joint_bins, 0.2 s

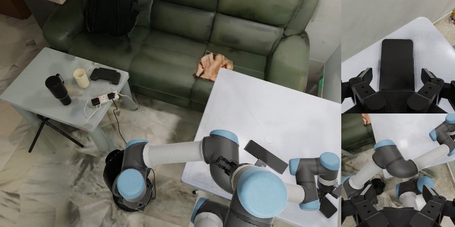R joints -181 -132 63 -43 -90 17, 44 -117 945, 37 0 -93, -27 -96 -11, 85. L joints -255 -26 45 -128 -111 47, 283 -626 327, -27 -38 -89, -82 57 0, 85. Camera -197 -6 1645, 45 16 -88, 34 -94 0

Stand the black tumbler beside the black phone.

128 128 128 128 128 128 255 128 128 127 128 128 128 254
